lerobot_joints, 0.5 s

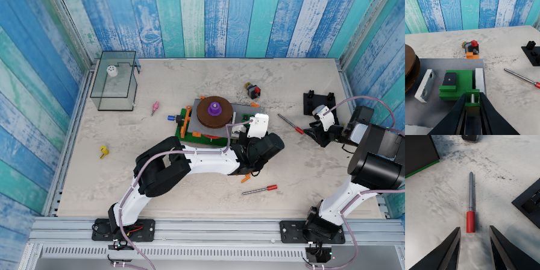R joints -26 101 50 -15 -46 -60, 365 -348 51, 57 53 -63, 68 -73 1, 33. L joints -68 122 83 1 -53 -32, 326 -129 124, 92 -14 -38, -14 -99 1, 14. Camera -177 29 949, 49 2 -87, 2 -100 -2
{"right_j1.pos": -26.5, "right_j2.pos": 100.7, "right_j3.pos": 49.6, "right_j4.pos": -14.9, "right_j5.pos": -46.5, "right_j6.pos": -59.5, "right_grip.pos": 36, "left_j1.pos": -67.7, "left_j2.pos": 122.4, "left_j3.pos": 83.1, "left_j4.pos": 1.1, "left_j5.pos": -52.7, "left_j6.pos": -31.6, "left_grip.pos": 15}

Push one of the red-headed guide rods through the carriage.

{"right_j1.pos": -26.5, "right_j2.pos": 100.9, "right_j3.pos": 49.7, "right_j4.pos": -15.9, "right_j5.pos": -46.9, "right_j6.pos": -59.8, "right_grip.pos": 37, "left_j1.pos": -67.7, "left_j2.pos": 122.4, "left_j3.pos": 83.1, "left_j4.pos": 0.9, "left_j5.pos": -52.7, "left_j6.pos": -31.6, "left_grip.pos": 0}
